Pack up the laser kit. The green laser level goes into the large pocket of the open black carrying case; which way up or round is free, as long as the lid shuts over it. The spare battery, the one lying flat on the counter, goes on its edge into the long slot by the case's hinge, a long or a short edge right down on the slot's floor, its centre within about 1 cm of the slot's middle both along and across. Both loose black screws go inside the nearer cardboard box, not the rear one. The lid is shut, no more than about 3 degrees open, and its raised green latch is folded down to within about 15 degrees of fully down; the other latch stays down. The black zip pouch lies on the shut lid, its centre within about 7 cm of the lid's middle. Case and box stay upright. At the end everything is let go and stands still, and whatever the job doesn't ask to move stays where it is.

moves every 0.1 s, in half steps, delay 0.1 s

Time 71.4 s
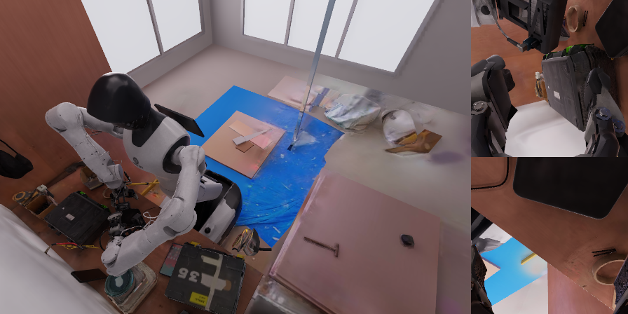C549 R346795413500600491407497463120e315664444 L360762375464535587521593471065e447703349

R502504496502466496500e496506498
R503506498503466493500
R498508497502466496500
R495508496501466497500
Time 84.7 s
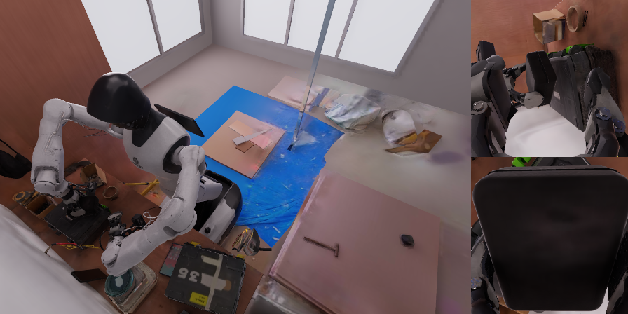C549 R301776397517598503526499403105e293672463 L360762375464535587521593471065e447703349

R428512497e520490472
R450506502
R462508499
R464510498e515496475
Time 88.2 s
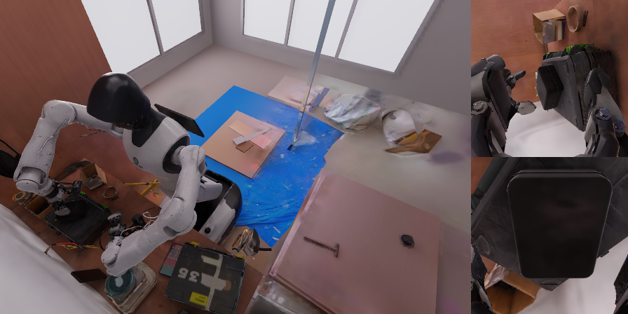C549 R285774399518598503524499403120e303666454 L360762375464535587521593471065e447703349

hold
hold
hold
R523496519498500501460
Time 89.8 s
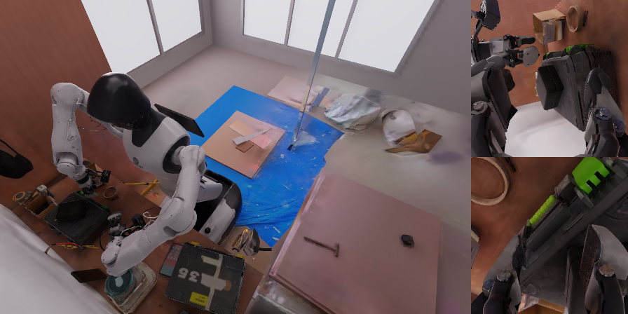C549 R307782421506600494519492402053e310654470 L360762375464535587521593471065e447703349

R522564540502508508500
R516540527504504502500e481518484
R515542526507504503500e477524477
R516554523504506507500
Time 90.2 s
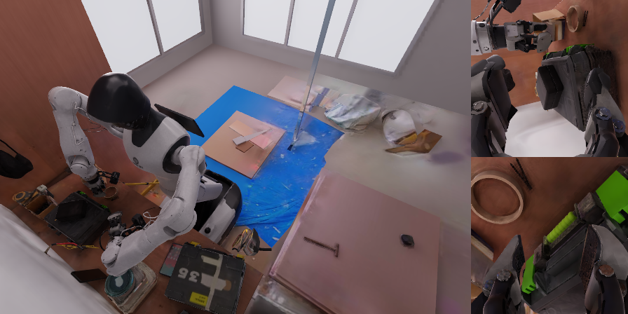C549 R309791427501600495515495401053e308657466 L360762375464535587521593471065e447703349

R524562532506506506500
R517542525504504502500
R514534520504502502500
R511534514504504502500
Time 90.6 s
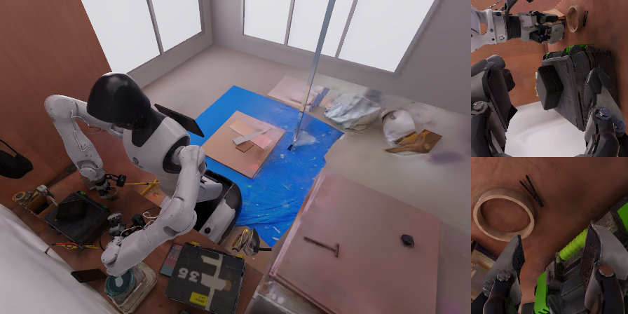C549 R312801431496600496511497401053e304663458 L360762375464535587521593471065e447703349

R515534517505502501500
R510526513504502502500
R507520508e486522488
R506516506501502502500e486520492
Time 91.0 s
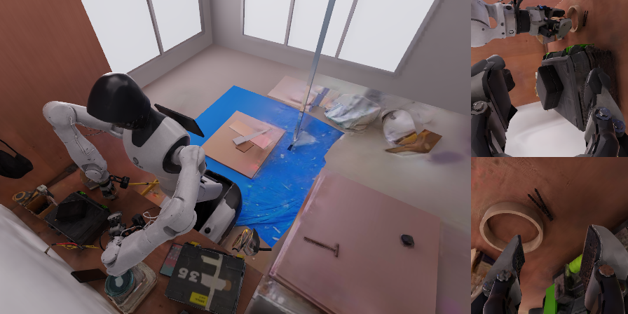C549 R314807434494600499509500400053e303667453 L360762375464535587521593471065e447703349

R507514503
R507512503
R505512504501502502500
R505512504
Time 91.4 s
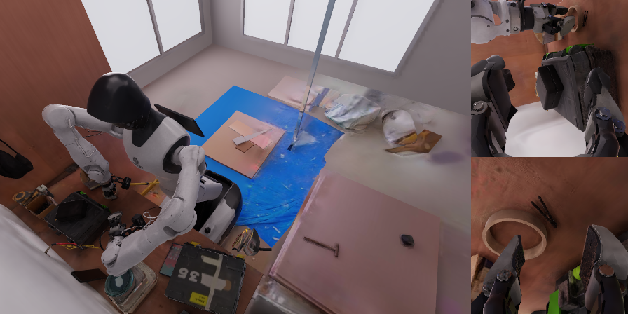C549 R314809435494600500508500400053e301670452 L360762375464535587521593471065e447703349

R507512503
R504508502
hold
hold
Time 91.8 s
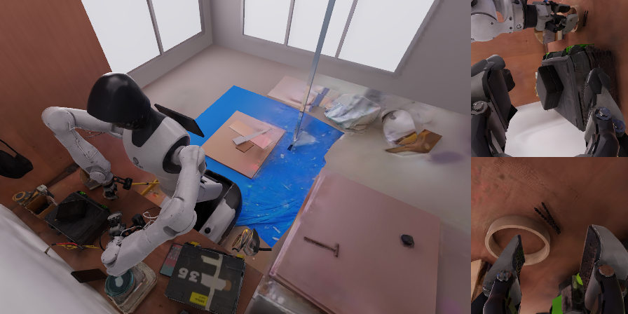C549 R315811436493600500507501400053e300672450 L360762375464535587521593471065e447703349

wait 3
R499518498500502500500
R497534499
R500526504
R500522504501502497500
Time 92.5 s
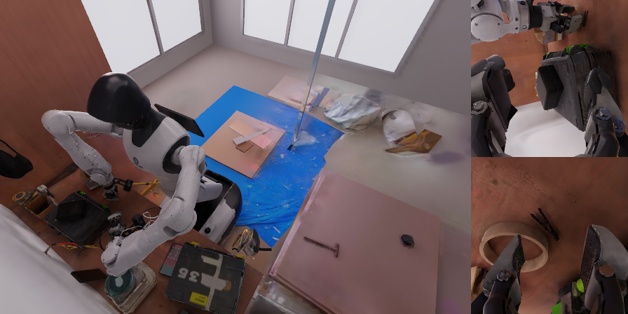C549 R315815436493600500506500400053e299676447 L360762375464535587521593471065e447703349

R499524503
R500518504
R500514504
R498516501
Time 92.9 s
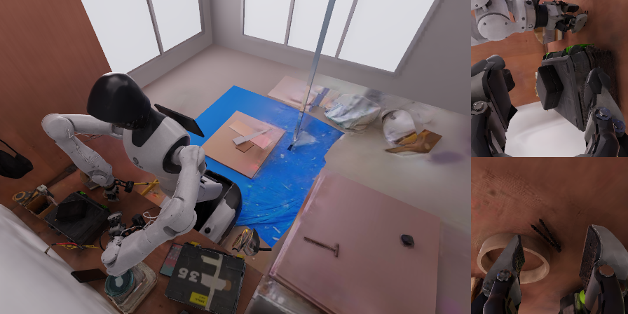C549 R315818436494600500505500400053e298679446 L360762375464535587521593471065e447703349

R498512501
R499512503
R500512500
R501512502
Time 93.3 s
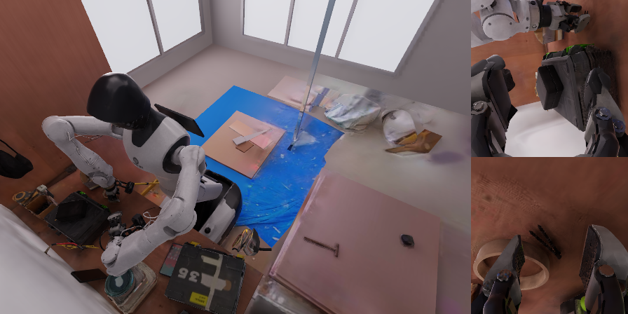C549 R315821436494600500505500400053e297682444 L360762375464535587521593471065e447703349

R500512500e489514502
R500512500e489514502
R501512502
R501508502
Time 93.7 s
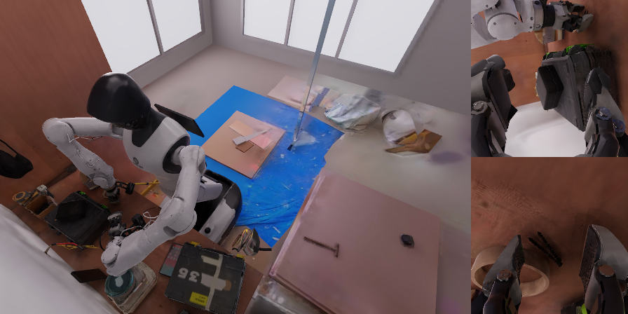C549 R315823436494600500505500400053e296684444 L360762375464535587521593471065e447703349

hold
hold
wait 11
R500504500502502499460
R500504500502502499460
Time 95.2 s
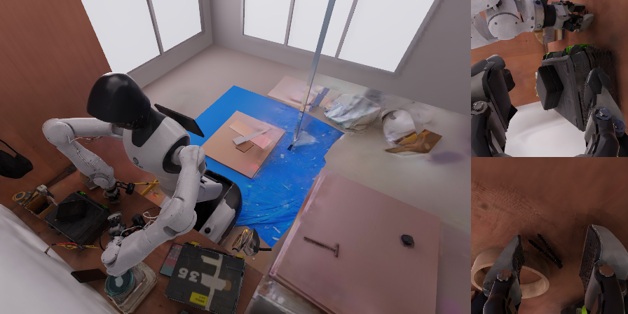C549 R315823436494600501505501400043e296685444 L360762375464535587521593471065e447703349

R500504500499500498460
R500500500500500500476
R500500500500500500491
R500500500500500500494
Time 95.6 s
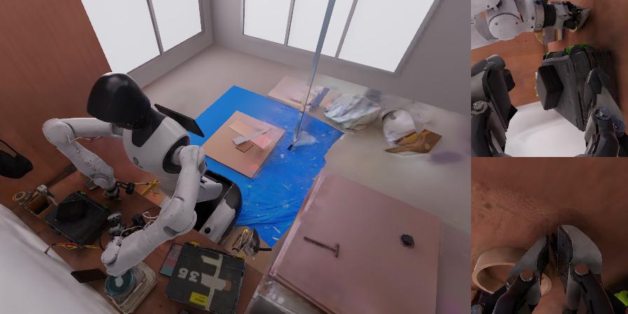C549 R315823436494600501505501400007e296685444 L360762375464535587521593471065e447703349

R499500503500500500494
R499500503500500500494
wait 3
R501498502
R501494502
R500490500
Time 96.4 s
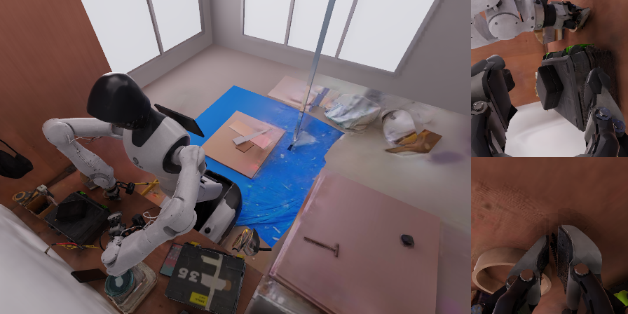C549 R315823436494600501506501400007e296684444 L360762375464535587521593471065e447703349

R500486500
R500484500
R500490500
R500496500
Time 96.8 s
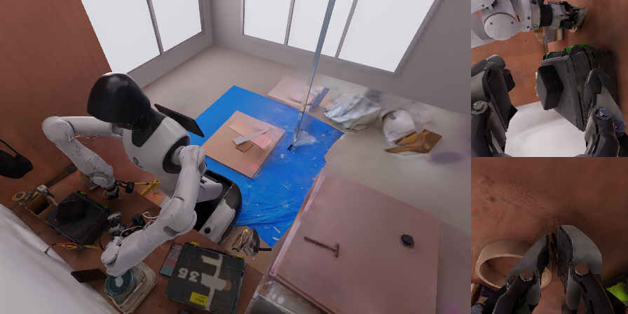C549 R315821436494600501506501400007e297682445 L360762375464535587521593471065e447703349

hold
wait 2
R491470505501496495494
R483442510502490492494
R456426517498488492494
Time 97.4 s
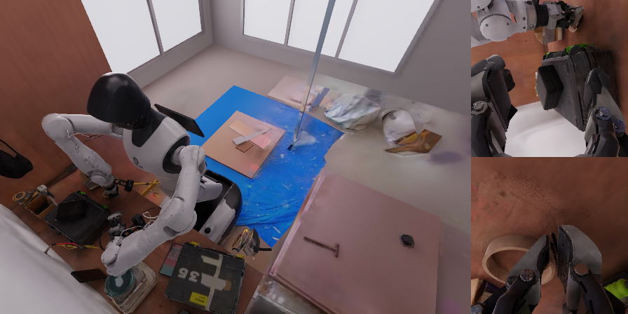C549 R314815438498600503510503401007e297676451 L360762375464535587521593471065e447703349

R443424530498488489494
R433426536499492491494
R430428535499492491494e518444604
R426434540499492491495e517458597
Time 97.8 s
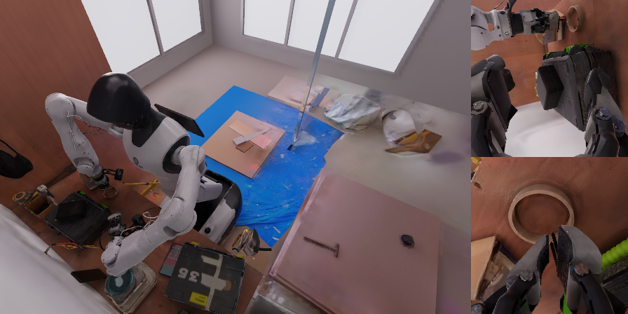C549 R305802445506600504518502402007e300664466 L360762375464535587521593471065e447703349

R423438542498494492495
R427456542499496494495
R432472538500496496495
R443480537501496495495
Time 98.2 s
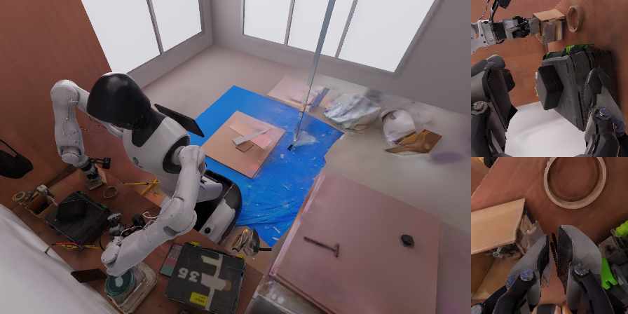C549 R291792454513599504524501403007e303658480 L360762375464535587521593471065e447703349

R442488539501498495495
R440496541500498496495
R445502540500498496495
R466502525
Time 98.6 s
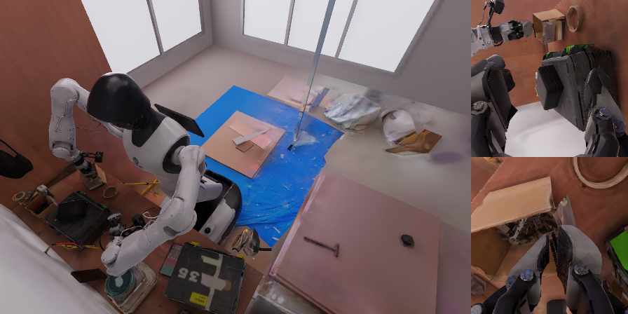C549 R279790463518598505527500404007e302659483 L360762375464535587521593471065e447703349

R473504521502498499495
R475506520
R473508521502498499495
R478506518e486514511
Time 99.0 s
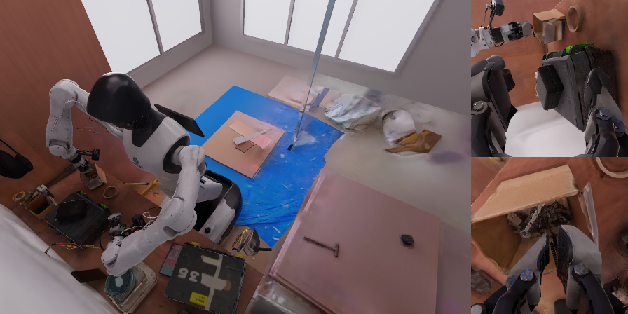C549 R275790466519598506528500404007e299661484 L360762375464535587521593471065e447703349

R480504514501500497495e487512510
R485502509
R486502508
R489504509
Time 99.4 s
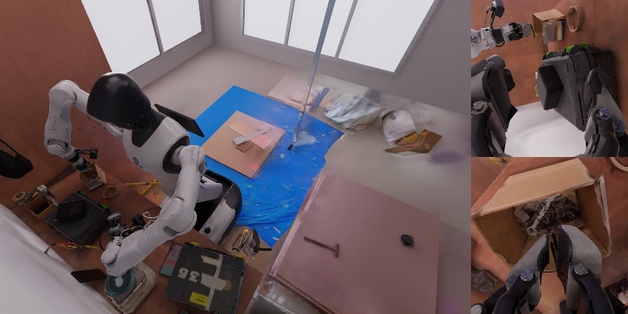C549 R272791469521598506528500404007e297662485 L360762375464535587521593471065e447703349

R489504509502498499495
R489502509
R490502506
R493502504
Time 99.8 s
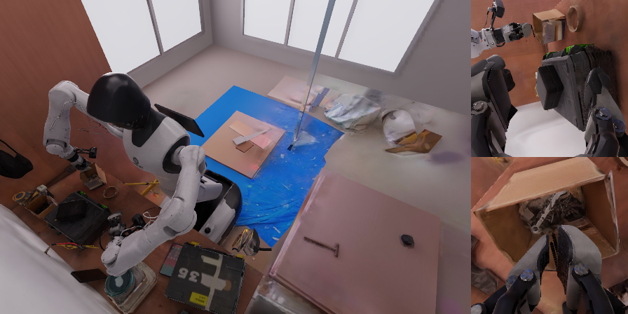C549 R270791470521598506529500404007e297663485 L360762375464535587521593471065e447703349

hold
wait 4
R507526500497492507495
R515552502496484512495
R521560504498488504495
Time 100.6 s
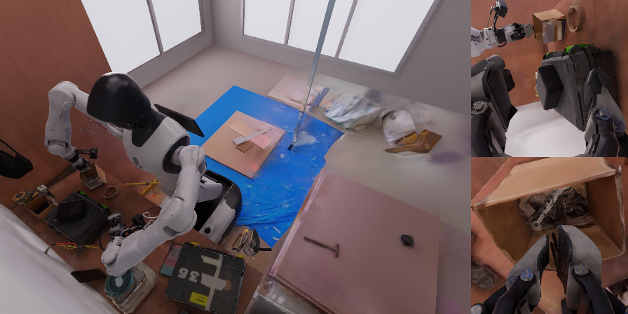C549 R270797471515599506534500406007e295665485 L360762375464535587521593471065e447703349

R512558500
R501534497
R502530499
R498534497
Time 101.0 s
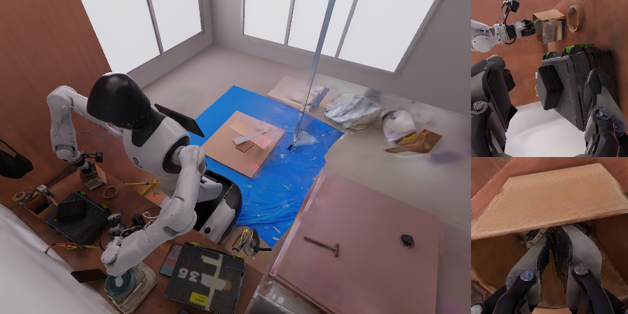C549 R271805471516599506536500407007e291670485 L360762375464535587521593471065e447703349

R502536499
R501520497
R501516497
R499518498
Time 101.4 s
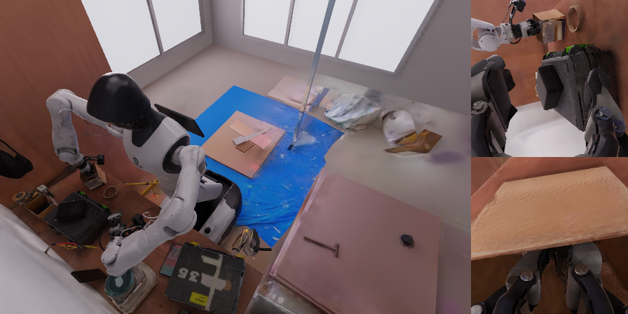C549 R271810471516599506536500407007e287675484 L360762375464535587521593471065e447703349

R500518500
R499514498
R498512497
R499512498
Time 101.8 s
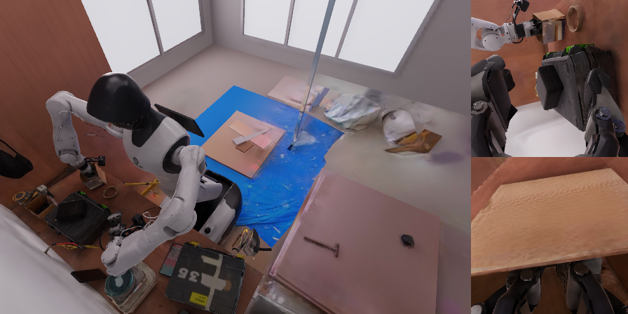C549 R271814471516599506536500407007e286677484 L360762375464535587521593471065e447703349

R499512498
R501512497
R500508496
R499504498
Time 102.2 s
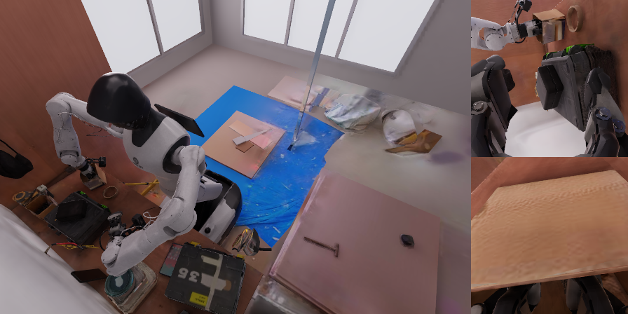C549 R272816471516599506536500407007e285679484 L360762375464535587521593471065e447703349

hold
hold
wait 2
R499500498498500501514
R499500498498500501514
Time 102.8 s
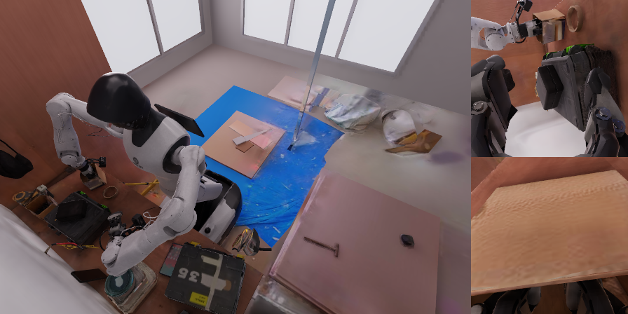C549 R271816471516599506536500407008e285679484 L360762375464535587521593471065e447703349

R502498499500500500511
hold
hold
hold
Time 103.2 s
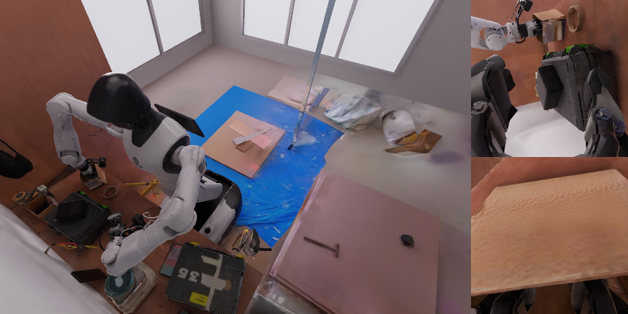C549 R271816471516599505536499407019e285678484 L360762375464535587521593471065e447703349

hold
R500466500
R500436500
R496420498
R496420498
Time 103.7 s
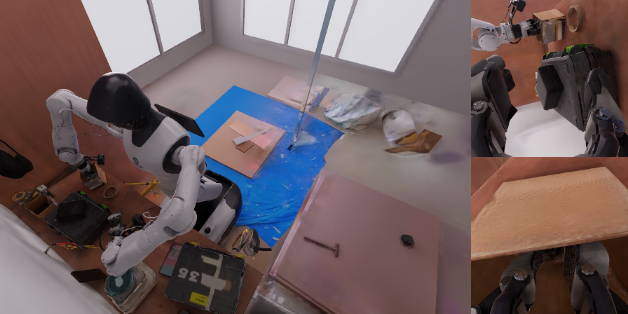C549 R272806471516598506536500407019e290671485 L360762375464535587521593471065e447703349

R490414495
R484410493
R469400488
R460392484
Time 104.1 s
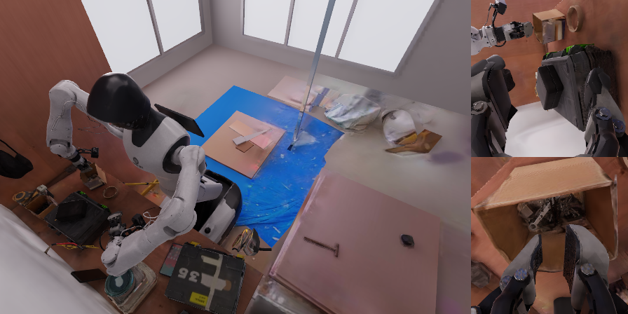C549 R270788470517598506536499407019e299661486 L360762375464535587521593471065e447703349

R468434489
R484478496
hold
hold
